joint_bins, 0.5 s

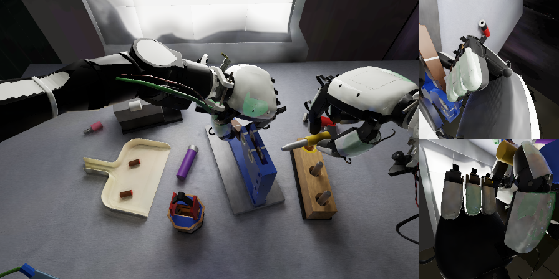R joints -38 -43 45 39 30 -85, 414 -147 135, -9 79 -60, -97 -21 -13, 14, tips 47 91 67, 47 52 70, 23 73 8, 36 71 -7, 49 71 -22. L joints 18 -87 90 105 -34 -15, 471 -18 79, -28 -7 -96, 25 -97 -1, 16, tips 29 -94 74, 28 -50 77, 18 -73 13, 35 -70 1, 50 -70 -13. Camera 166 30 500, 57 2 -82, -2 -100 -4

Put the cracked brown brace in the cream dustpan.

128 128 128 128 128 128 0 128 128 128 128 128 128 128 128 128 128 128 128 128 128 128 121 87 225 114 46 92 0 128 128 128 128 128 128 128 128 128 128 128 128 128 128 128
